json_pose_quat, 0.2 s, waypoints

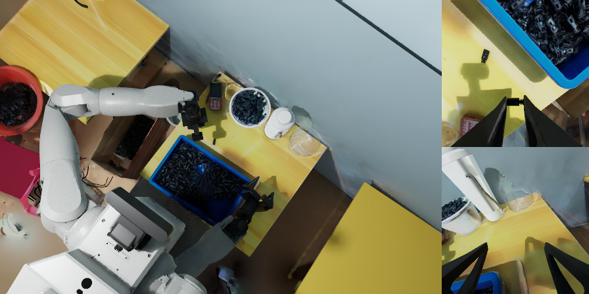R 437 -257 606, 92 -4 -38, -16 -94 -30, 89. L 483 122 563, -16 -19 -97, -73 68 -1, 26. Camera 290 -124 1962, 13 8 -99, 59 -81 1
{"right": {"position": [0.437, -0.257, 0.606], "rotation": [0.079, -0.816, 0.154, -0.552], "gripper": 0.089}, "left": {"position": [0.483, 0.122, 0.563], "rotation": [0.113, 0.396, -0.910, 0.056], "gripper": 0.026}}

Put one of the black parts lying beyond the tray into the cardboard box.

{"right": {"position": [0.439, -0.254, 0.607]}, "left": {"position": [0.479, 0.126, 0.567], "rotation": [0.110, 0.393, -0.912, 0.052], "gripper": 0.020}}
